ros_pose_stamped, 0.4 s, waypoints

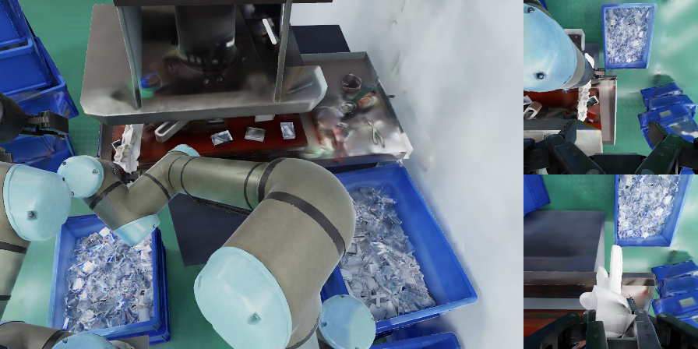R 444 212 161, 53 -1 -85, 0 100 -1, 30. L 372 297 440, 47 -3 -88, 2 100 -2, 88. Camera -113 5 995, 53 -16 -83, -17 -98 8
right_pose: {position: {x: 0.4442, y: 0.2120, z: 0.1609}, orientation: {x: 0.000, y: 0.962, z: -0.004, w: 0.273}}
right_gripper: {position: 0.0297}
left_pose: {position: {x: 0.3720, y: 0.2968, z: 0.4397}, orientation: {x: 0.009, y: 0.970, z: -0.011, w: 0.243}}
left_gripper: {position: 0.0875}

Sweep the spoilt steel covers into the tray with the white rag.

right_pose: {position: {x: 0.4478, y: 0.2329, z: 0.1609}, orientation: {x: 0.001, y: 0.961, z: -0.001, w: 0.276}}
right_gripper: {position: 0.0001}
left_gripper: {position: 0.0876}
